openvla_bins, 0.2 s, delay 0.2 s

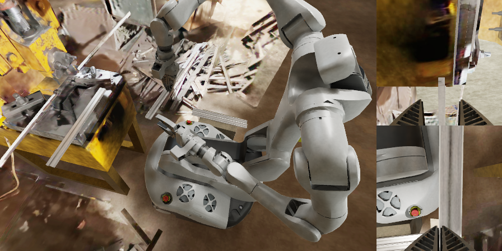R -95 -183 1015, 0 56 83, -91 -34 23, 2. L -131 -22 922, -77 -53 36, 1 -57 -82, 45. Camera 656, 0 -57 -82

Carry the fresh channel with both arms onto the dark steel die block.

128 128 128 128 128 128 0 118 121 133 128 128 128 84
